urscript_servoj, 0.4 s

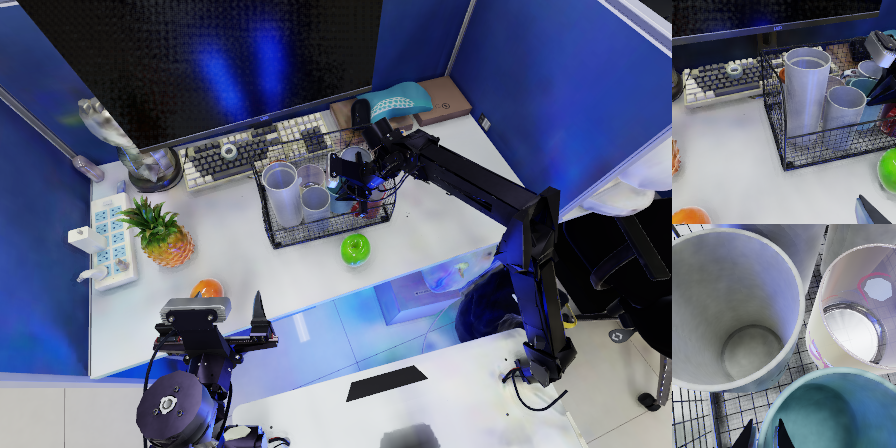R joints 24 131 117 -46 -32 -46, 470 8 106, 14 65 -75, 98 -21 1, 7. L joints -17 24 41 -34 -4 -1, 227 252 278, 93 -21 -31, -21 -98 1, 87. Camera 67 120 773, 44 -11 -89, -24 -97 0
servoj([0.4222, 2.2950, 2.0468, -0.8102, -0.5569, -0.8106]) # right
rq_move(234) # right
servoj([-0.2936, 0.4121, 0.7182, -0.5913, -0.0662, -0.0101]) # left
rq_move(2) # left

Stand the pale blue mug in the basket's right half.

servoj([0.4174, 2.2990, 2.0426, -0.8100, -0.5629, -0.8216]) # right
rq_move(255) # right
rq_move(0) # left
